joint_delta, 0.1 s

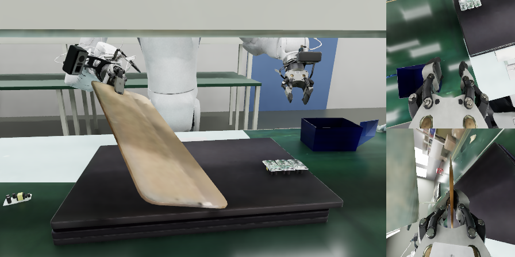R joints -83 -62 68 -121 0 35 0, 490 -129 240, 92 30 -25, -8 -47 -88, 5. L joints 133 -53 -130 -124 37 -19 -40, 319 425 179, 72 -18 -67, -25 -97 0, 40. Camera 1114 -11 353, -94 10 -31, 10 99 0

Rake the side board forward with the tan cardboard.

R561465445549470514496495 L500500500500500500500501
